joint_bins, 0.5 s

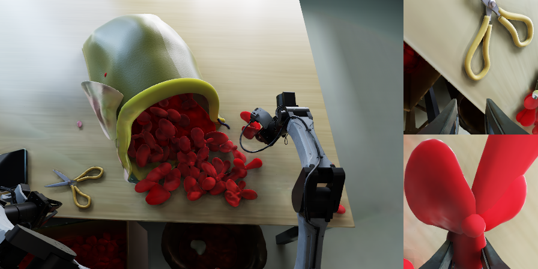R joints 1 143 126 -61 -16 -46, 534 -171 51, 21 28 -93, 76 -65 -2, 22. L joints 63 114 89 -70 25 8, 228 515 100, 35 -26 -90, 75 -51 43, 27. Camera 61 53 916, 48 1 -88, 3 -100 1

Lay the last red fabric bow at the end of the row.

105 123 118 132 129 131 46 128 128 128 128 128 128 69
